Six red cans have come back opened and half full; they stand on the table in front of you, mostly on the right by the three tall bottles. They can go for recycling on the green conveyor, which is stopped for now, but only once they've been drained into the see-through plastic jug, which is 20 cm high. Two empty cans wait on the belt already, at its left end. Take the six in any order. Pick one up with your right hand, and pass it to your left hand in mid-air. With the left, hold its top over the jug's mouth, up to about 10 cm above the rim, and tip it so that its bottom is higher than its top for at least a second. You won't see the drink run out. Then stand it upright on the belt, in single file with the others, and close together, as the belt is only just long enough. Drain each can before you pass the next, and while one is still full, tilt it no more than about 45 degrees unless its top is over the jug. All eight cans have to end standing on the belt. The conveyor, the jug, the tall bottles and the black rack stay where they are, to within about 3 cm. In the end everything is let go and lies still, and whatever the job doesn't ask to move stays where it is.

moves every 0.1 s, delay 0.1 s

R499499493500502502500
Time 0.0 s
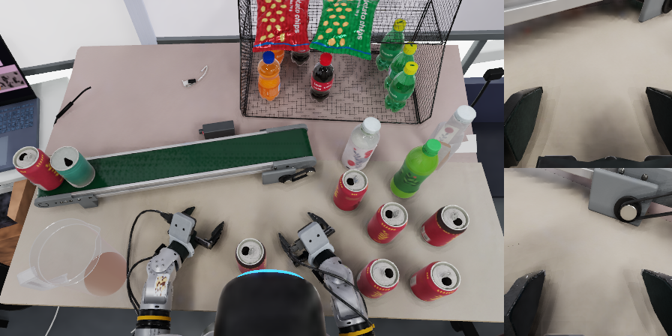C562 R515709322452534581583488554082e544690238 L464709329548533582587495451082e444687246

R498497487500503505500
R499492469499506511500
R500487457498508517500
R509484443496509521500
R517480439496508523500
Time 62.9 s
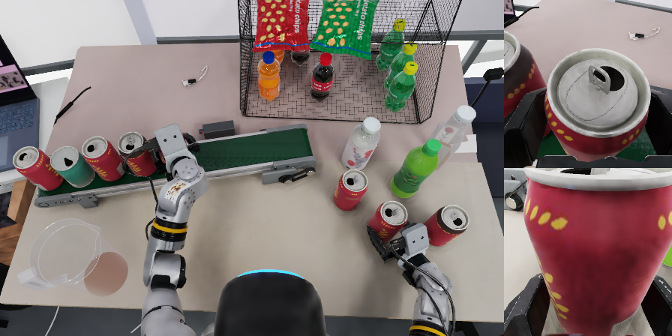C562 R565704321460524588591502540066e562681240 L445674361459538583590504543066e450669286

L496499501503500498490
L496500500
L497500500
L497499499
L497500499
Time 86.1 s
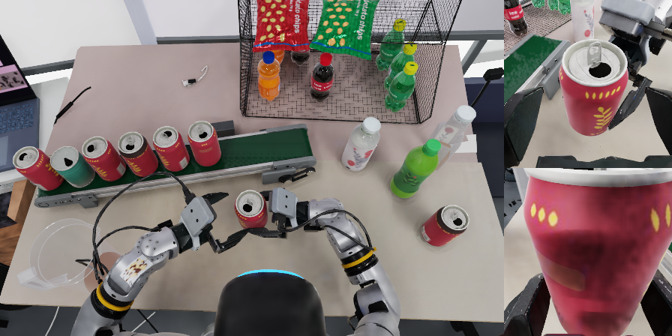C562 R488686319404527510508493599066e550678272 L486669315580531551552504415081e425667259

L517510510
L513510508
L511508506
L509507505
L508506505
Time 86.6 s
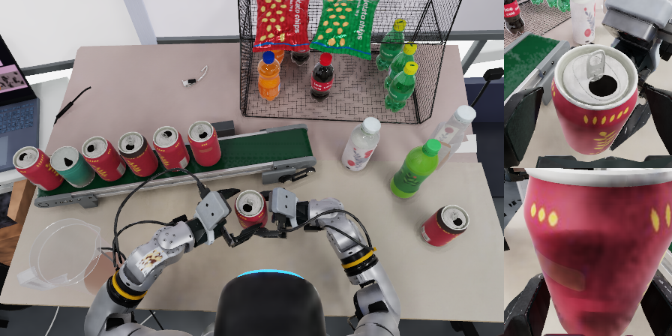C562 R488686319404527510508493599066e550678272 L492672318580532551553503415081e429670265

L508505505
L508504504
L506503502
L505502502
L505501502
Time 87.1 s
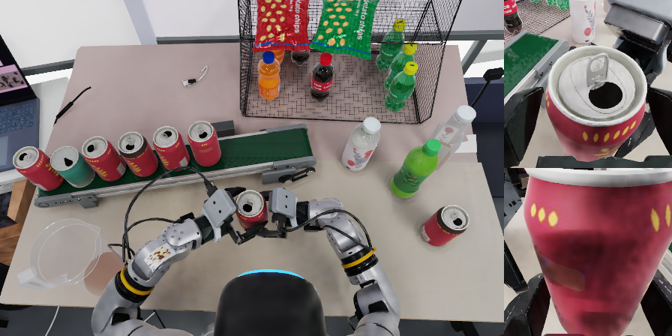C562 R488686319404527510508493599066e550678272 L495673320580533551553503415081e430671267

L504501502501501501469
L503501501501501501469
L502500500501501500481
L502499500501501500484
L502499500501500500484
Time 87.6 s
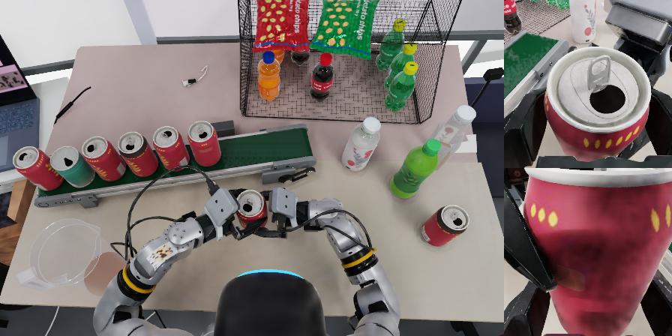C562 R488686319404527510509493599066e550678272 L495674320580533551553503415066e431671267

L502499500500500500484
L502499499
L502499499
L502499499
L502499500
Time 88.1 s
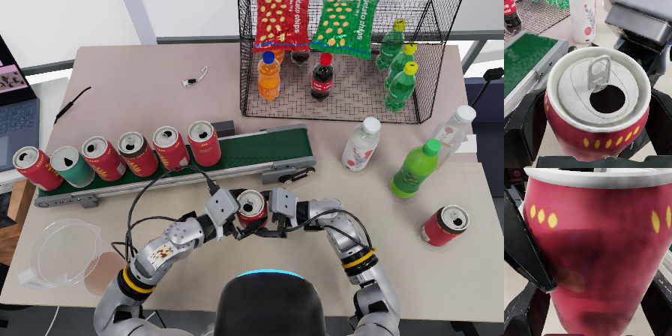C562 R488686319404527510509493599066e550678272 L495674320579533551553504415066e431671268

L501499500
hold
hold
R499499499500500500517
R499499499500500500517
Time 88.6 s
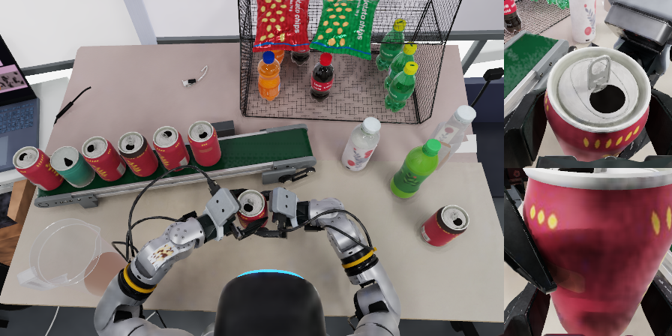C562 R488686319404527510509493599067e550678272 L495674320579533551553504415066e431671268

R500500500500500500513
R502503501
R502503501
R502503501
R502502501
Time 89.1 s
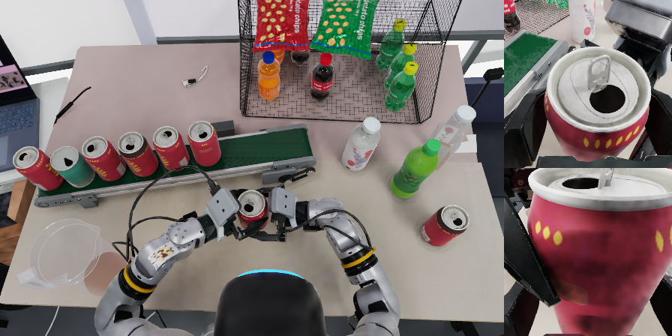C562 R487685319404526510508493599081e550678272 L496674320580533551553503415066e431671268

R510500500
R519497499
R535492497 L494497502501497500490
R545488494500501502500 L489494503501495499490
R558494492501506503500 L473488507502487497490
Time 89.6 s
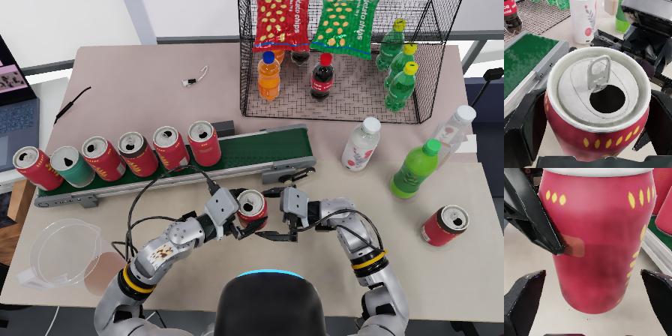C562 R496685318405528511509494599081e555677269 L495673321579533552554504416066e431671267

R565501491502510505500 L461484510503481496490
R570510490502517506500 L446477513505474494490
R571513490502521507500 L438471514506470493490
R573516487502526507500 L431468511507467492490
R575515486502529506500 L430468508507467492490
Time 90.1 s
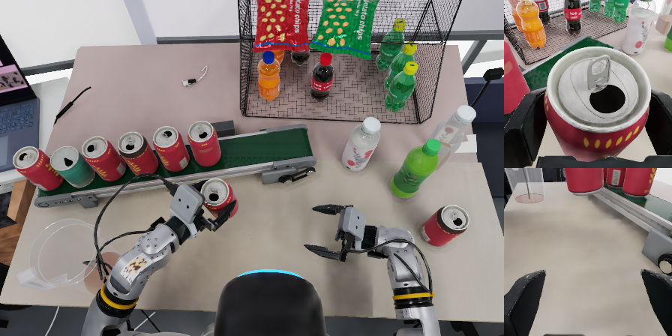C562 R527692311409522534535498594081e564678249 L472664327556522580582501443066e427671257

R577514484501532505500 L429471502507467491490
R577513483500533504500 L430472499507467490490
R578511482499535503500 L431475493507467489490
R579510482498536502500 L433476490507468489490
R580508485498536501500 L436480485507468488490
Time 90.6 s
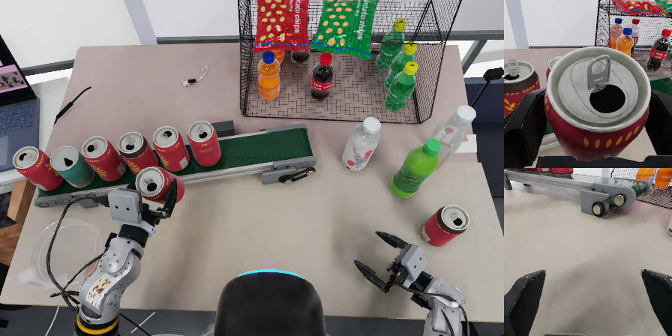C562 R559700303435519573575504566081e564677233 L442653327512508599599490489066e427673249

R581507487497536500500 L439481482508469487490
R577506492497534498500 L443485479509469486490
R574505496496533498500 L446487477510470485490
R562503500496527498500 L452490476510472484490e508509495
R552501501497522497500 L456492476511473483490e508508499
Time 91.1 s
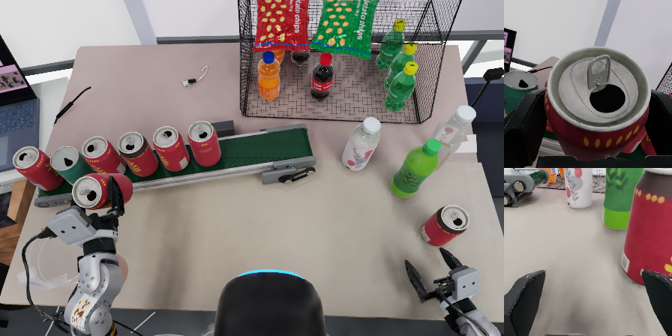C562 R589702301476521595597504523081e564677230 L417646319466497594589466531066e431677247

R536502499497515497500 L464495478513476481490
R526503498497511498500 L468499481514477480490
R515501497497505498500 L475499486515480480490
R509501497498502498500 L479500491516481479490
R505500496 L487502495517484479490
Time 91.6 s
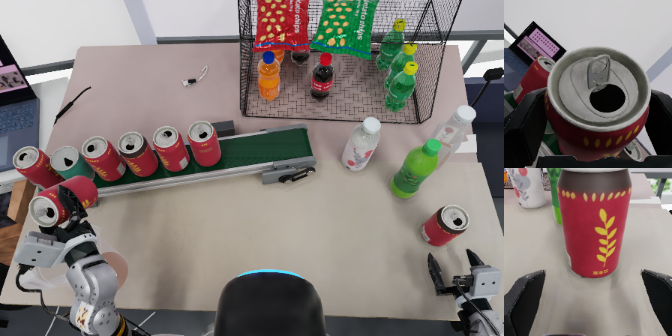C562 R598702302490523597600503509081e565676233 L404643312437493578562435544066e436681252

R503500496 L491503497517485479490
R503500496 L495502497518487480490
R503500496 L498500497519488480490
R502500497 L502500496521489481490
R502500498 L505498496522490482490
